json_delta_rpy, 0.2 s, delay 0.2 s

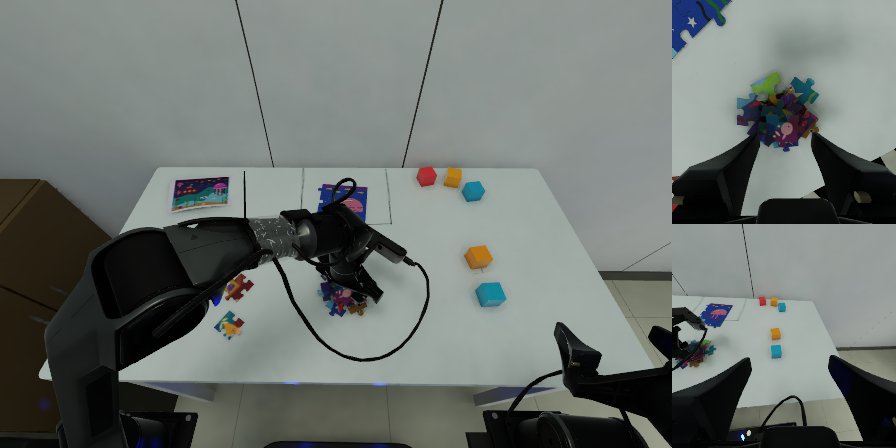R 106 -334 251, 84 -15 -51, -10 -99 13, 100. L 264 -16 49, -1 -1 -100, -65 -76 1, 66. Camera 9 0 617, 60 1 -80, 0 -100 -1

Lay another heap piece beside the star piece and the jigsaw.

{"left": {"position": {"x": 0.2, "y": -0.1, "z": -5.7}}}
